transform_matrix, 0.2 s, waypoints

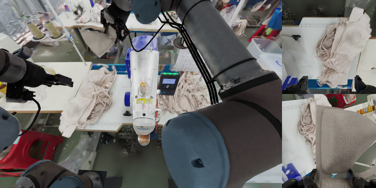R 626 182 480, 23 51 -83, 32 77 56, 60. L 371 362 408, 47 1 -88, 1 100 1, 88. Camera 77 -1 754, 59 5 -81, 4 -100 -3
right matrix: -0.921 0.317 0.227 0.626 0.389 0.766 0.511 0.182 -0.012 0.559 -0.829 0.480; gripper: 0.060
left matrix: -0.885 0.010 0.466 0.371 0.015 1.000 0.007 0.362 -0.466 0.014 -0.885 0.408; gripper: 0.088

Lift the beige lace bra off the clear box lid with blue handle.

right matrix: -0.922 0.310 0.231 0.627 0.386 0.766 0.514 0.184 -0.018 0.564 -0.826 0.478; gripper: 0.019
